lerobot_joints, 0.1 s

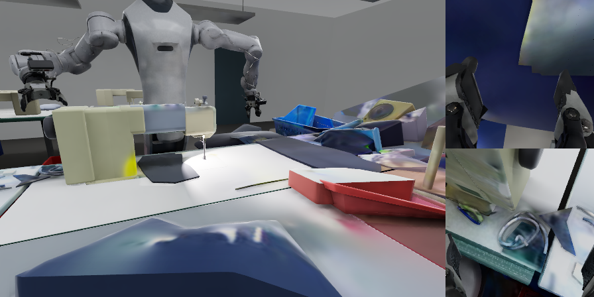R joints -147 -60 147 -122 -33 -42 30, 250 -442 231, 75 32 -59, 38 -93 -2, 121. L joints 107 -10 26 -64 -8 -15 61, -227 654 77, 18 9 -98, 4 -100 -8, 69. Camera 1241 -180 308, -89 36 -27, 38 93 0
{"right_j1.pos": -146.9, "right_j2.pos": -59.8, "right_j3.pos": 146.8, "right_j4.pos": -122.2, "right_j5.pos": -32.8, "right_j6.pos": -41.8, "right_j7.pos": 29.6, "right_grip.pos": 100, "left_j1.pos": 107.5, "left_j2.pos": -10.2, "left_j3.pos": 26.0, "left_j4.pos": -64.4, "left_j5.pos": -7.6, "left_j6.pos": -15.4, "left_j7.pos": 60.7, "left_grip.pos": 57}

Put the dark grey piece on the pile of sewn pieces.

{"right_j1.pos": -146.9, "right_j2.pos": -59.8, "right_j3.pos": 146.8, "right_j4.pos": -122.2, "right_j5.pos": -32.8, "right_j6.pos": -41.8, "right_j7.pos": 29.6, "right_grip.pos": 100, "left_j1.pos": 112.1, "left_j2.pos": -8.6, "left_j3.pos": 28.6, "left_j4.pos": -64.1, "left_j5.pos": -4.4, "left_j6.pos": -19.5, "left_j7.pos": 73.8, "left_grip.pos": 60}
